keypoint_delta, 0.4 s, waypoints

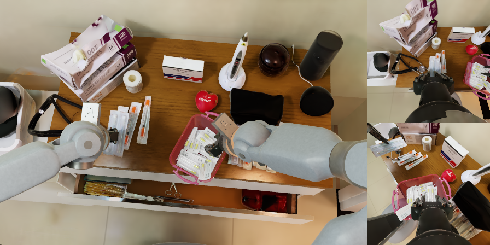R 81 1263 353, -28 92 26, 68 0 73, 41. L -215 1195 366, 4 93 38, 100 0 -10, 17. Camera 1305, 0 95 31, 100 0 0

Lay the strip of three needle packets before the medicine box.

R499514500497499496503499502 L500500500483500502517500499
